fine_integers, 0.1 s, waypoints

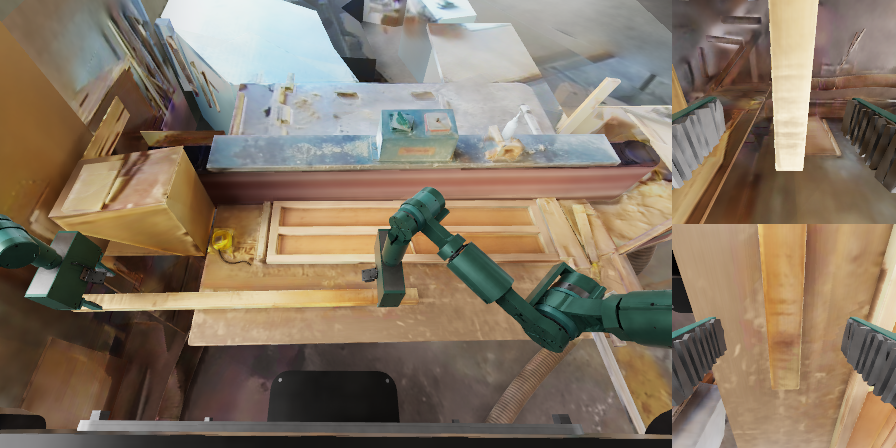R 359 -118 86, 0 0 -100, 100 1 0, 80. L 347 584 87, 1 0 -100, -100 -2 -1, 80. Base. Camera 63 -1 857, 53 0 -85, 1 -100 1
35880,-11836,8640,-22085,-22300,-27,8000,34660,58360,8725,-22416,21977,-77,8000,0,0,0

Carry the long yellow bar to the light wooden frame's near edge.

35865,-11854,8310,-22207,-22182,-16,8000,34678,58233,8431,-22442,21944,-175,8000,-2,1,-2
